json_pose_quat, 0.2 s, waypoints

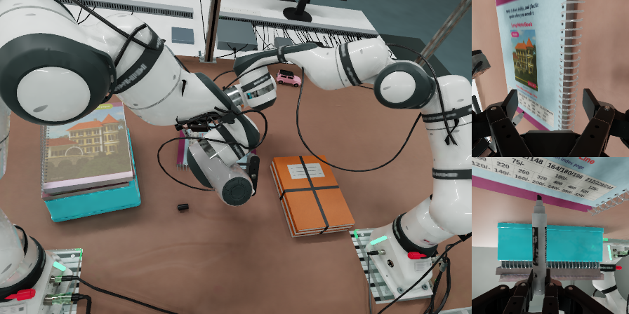R 429 159 126, -28 90 -34, -95 -30 0, 16. L 305 24 72, 70 -8 -71, -70 8 -71, 79. Camera -251 201 865, 58 -23 -78, -14 -97 18
{"right": {"position": [0.429, 0.159, 0.126], "rotation": [0.338, -0.661, 0.484, 0.463], "gripper": 0.016}, "left": {"position": [0.305, 0.024, 0.072], "rotation": [0.256, -0.617, 0.688, -0.286], "gripper": 0.079}}

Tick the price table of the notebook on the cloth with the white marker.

{"right": {"position": [0.431, 0.155, 0.118], "rotation": [0.338, -0.661, 0.485, 0.463], "gripper": 0.000}, "left": {"position": [0.306, 0.024, 0.072], "gripper": 0.078}}
